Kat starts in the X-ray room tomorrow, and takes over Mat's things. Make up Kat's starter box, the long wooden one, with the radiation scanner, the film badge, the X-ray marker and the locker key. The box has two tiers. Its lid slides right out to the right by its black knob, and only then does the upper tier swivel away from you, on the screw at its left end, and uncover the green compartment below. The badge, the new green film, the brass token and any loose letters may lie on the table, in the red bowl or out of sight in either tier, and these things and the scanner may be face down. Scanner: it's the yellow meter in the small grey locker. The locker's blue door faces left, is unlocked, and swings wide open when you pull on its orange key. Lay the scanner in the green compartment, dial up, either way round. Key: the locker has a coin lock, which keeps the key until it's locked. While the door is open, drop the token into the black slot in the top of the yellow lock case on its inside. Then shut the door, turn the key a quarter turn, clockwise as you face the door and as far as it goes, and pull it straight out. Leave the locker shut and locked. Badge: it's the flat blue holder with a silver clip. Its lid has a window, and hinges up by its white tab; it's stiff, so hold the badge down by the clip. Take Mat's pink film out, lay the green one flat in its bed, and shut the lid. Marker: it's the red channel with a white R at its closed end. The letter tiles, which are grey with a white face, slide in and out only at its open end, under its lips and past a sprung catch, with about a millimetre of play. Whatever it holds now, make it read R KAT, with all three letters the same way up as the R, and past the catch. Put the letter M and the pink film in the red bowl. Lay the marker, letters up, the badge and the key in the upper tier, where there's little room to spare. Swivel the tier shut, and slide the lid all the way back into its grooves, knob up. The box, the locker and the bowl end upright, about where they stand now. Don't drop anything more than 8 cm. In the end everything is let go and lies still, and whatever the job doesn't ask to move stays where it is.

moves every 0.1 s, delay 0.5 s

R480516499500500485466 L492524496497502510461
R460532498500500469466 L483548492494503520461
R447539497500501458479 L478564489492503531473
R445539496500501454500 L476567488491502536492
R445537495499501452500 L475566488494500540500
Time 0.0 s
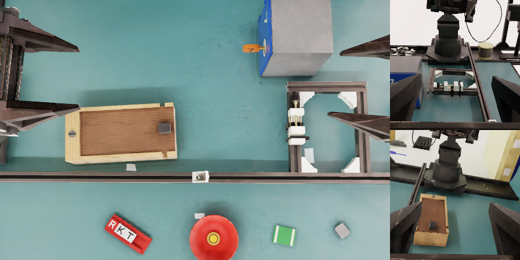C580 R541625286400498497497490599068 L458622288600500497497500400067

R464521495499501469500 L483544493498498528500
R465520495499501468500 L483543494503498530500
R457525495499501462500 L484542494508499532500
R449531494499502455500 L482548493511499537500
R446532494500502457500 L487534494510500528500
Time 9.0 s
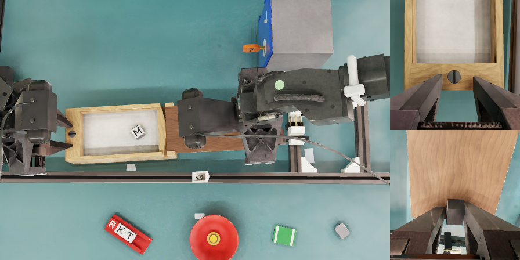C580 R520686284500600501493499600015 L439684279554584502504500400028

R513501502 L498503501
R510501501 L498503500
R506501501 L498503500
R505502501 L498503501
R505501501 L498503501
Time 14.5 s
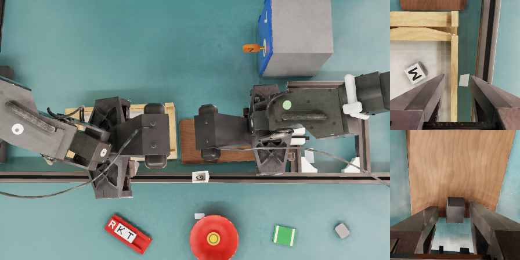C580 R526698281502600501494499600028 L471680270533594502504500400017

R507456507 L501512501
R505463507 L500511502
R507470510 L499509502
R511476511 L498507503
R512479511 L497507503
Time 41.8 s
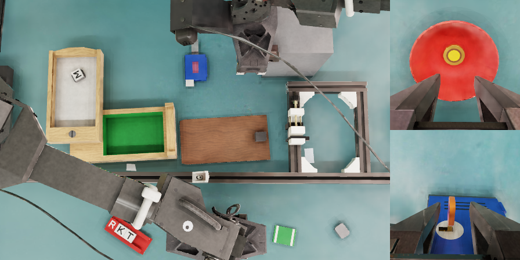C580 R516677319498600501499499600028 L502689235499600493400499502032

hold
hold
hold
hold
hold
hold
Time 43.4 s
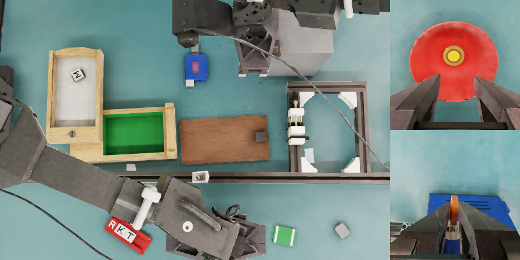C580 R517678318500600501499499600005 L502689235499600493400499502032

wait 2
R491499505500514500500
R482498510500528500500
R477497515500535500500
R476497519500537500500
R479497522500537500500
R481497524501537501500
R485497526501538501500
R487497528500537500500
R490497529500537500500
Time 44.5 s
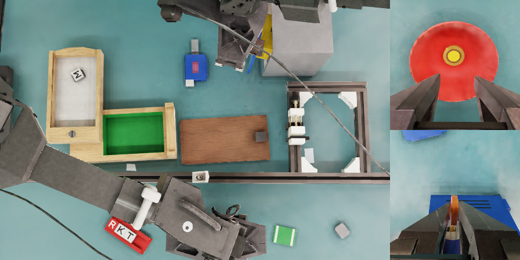C580 R511678322501600501537499593005 L502689235499600493400499502032

R493496531501537501500
R497497531501538501500
R500496531501538501500
R504496531501538501500
R507496530501537501500
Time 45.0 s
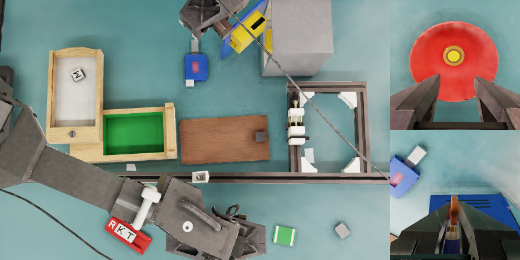C580 R505678333502600500583498556005 L502689235499600493400499502032

R512497529501537500500
R514496528501538500500
R517496526501538500500
R520496523501537501500
R523496519501537501500
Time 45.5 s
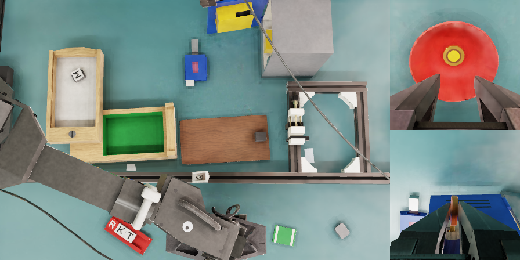C580 R506678345501600500600499500005 L502689235499600493400499502032

R525497517501537501500
R527497513501538500500
R529496511501538500500
R530496506500537500500
R530496503501537500500
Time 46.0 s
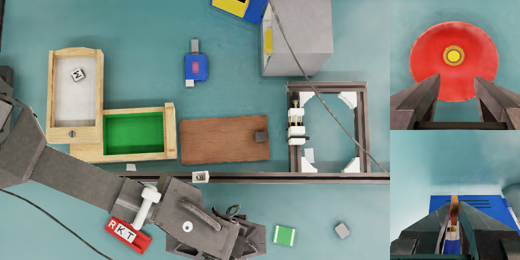C580 R513678354501600499583499444005 L502689235499600493400499502032

R520497501501523500500
R510496500501510500500
R504496500
R502496500
R503496501
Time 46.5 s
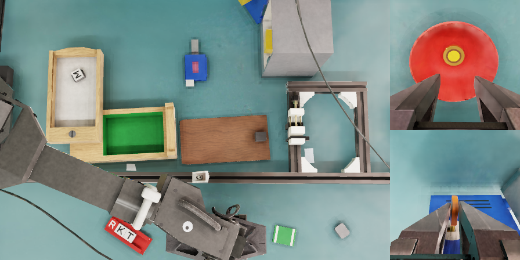C580 R525678358500600499536499407005 L502689235499600493400499502032

R502496501
R502497501
R502497500
R501496501
R500497501
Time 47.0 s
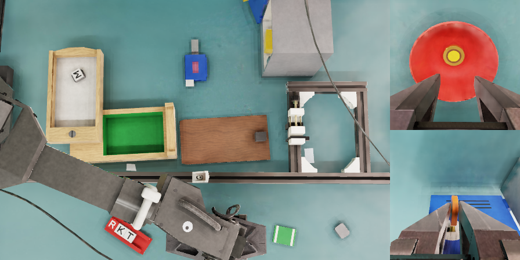C580 R527678358500600499528499404005 L502689235499600492400499502032

R500497501
R499497500
R499498500
R499497500
R499498500
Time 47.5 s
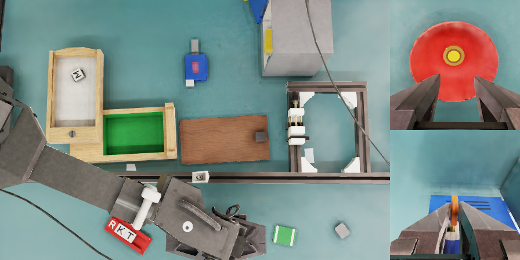C580 R528678358501600499528499404005 L502689235499600492400499502032

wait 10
R500500500500499500520
R500500500500500500520
R500501499499500500513
R500503500
R500503501
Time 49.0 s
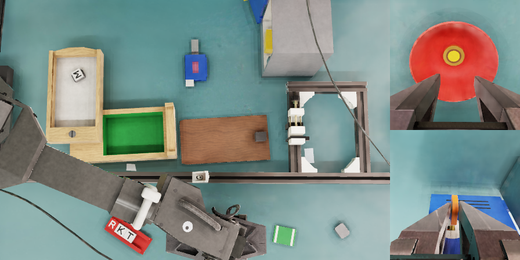C580 R528677358501600500528499404005 L502689235499600492400499502032

R500502500
R500502501
R501503500
R500503501
R500502501
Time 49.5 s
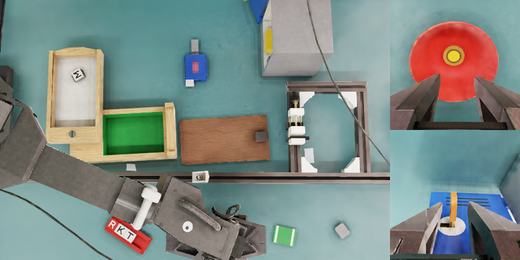C580 R527677358500600500528500404024 L502689235499600492400499502032

R500502501
R501502501
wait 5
R501489500 L501507497
R502478501 L501514492
R505468494501493500500 L501520493
R508460487501486501500 L499522494
R514459471502470502500 L499516495
R518464456501457502500 L498510498
R520473448501449501500 L497507499
R520480447500447500500 L497506499
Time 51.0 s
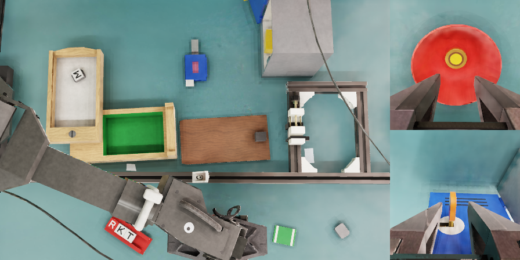C580 R529674357502600498530497405024 L502691234499600492400499502032

R520486450500447500500 L497506499
R520489452500447500500 L497506498
R520492453500447500500 L497504498
R520493454500446500500 L498502499
R520495455500446500500 L498502501
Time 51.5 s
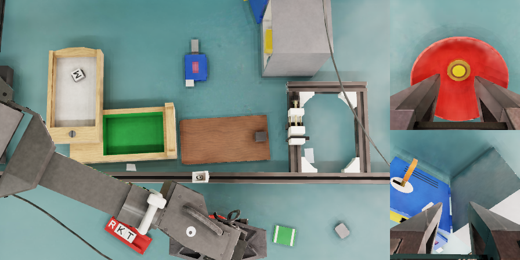C580 R536660342500600500582499442024 L503694233500600492400500502032

R519496455500447500500
R520498454500447500500 L499501501
R521499453500447499500 L499501501
R522500451500446499500 L499501501
R523501449500446499500
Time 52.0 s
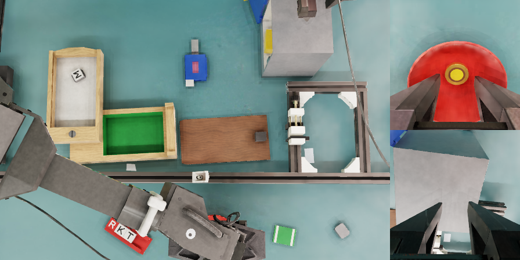C580 R544656325500600500599500516024 L502695232499600492400500502032

R524503449500451499500
R523503450500456499500
R519504461500468499500
R513504473500479498500
R507504487500490498500
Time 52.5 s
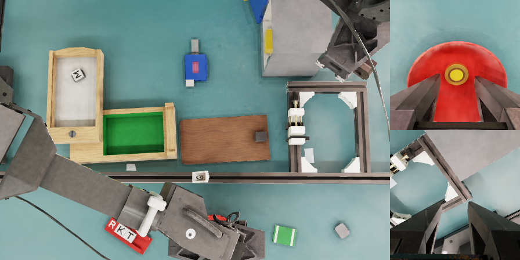C580 R553654304499600501546499589024 L502695232499600492400500502032

R504505493500496498500
R503505497
R502505497
R502505497
R502505497
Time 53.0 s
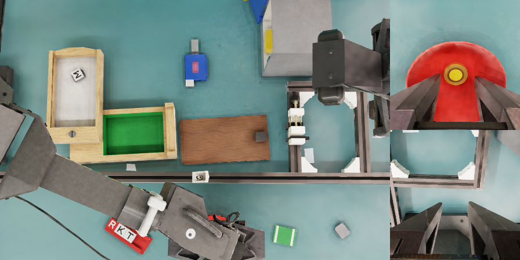C580 R559653289499600501502499600024 L502695232499600492400499502032

R501504498
R501503498
R500502499
hold
hold
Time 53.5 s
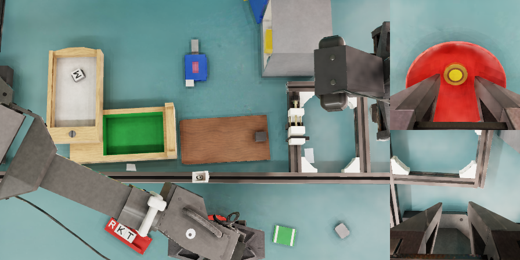C580 R560654289499600501501499600024 L502695232499600492400499502032

hold
hold
hold
L500502501
L500504500
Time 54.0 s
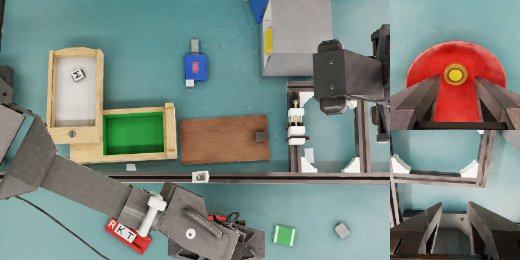C580 R560655289500600501501499600024 L502695232499600492400499502032

L500506499
L500507499
L500505500
L500503500
L499502500500500501468
L499501499500500501467
L500500500500500500480
hold
